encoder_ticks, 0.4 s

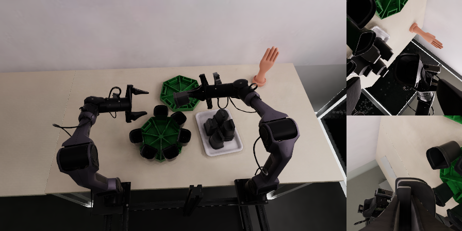R joints 13 108 -73 76 57 5, 383 -41 245, 22 88 -43, -47 -29 -83, 11. L joints 7 88 -56 -71 66 -12, 337 168 242, 35 -84 -42, 63 -13 77, 90. Camera -178 41 1010, 50 0 -86, -1 -100 -1
2196,3272,1215,2915,2698,2110,11,2124,3045,1406,1244,2804,1912,90

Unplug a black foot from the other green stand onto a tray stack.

2175,3216,1206,2721,2701,2056,0,2113,2936,1360,1515,2801,1760,90
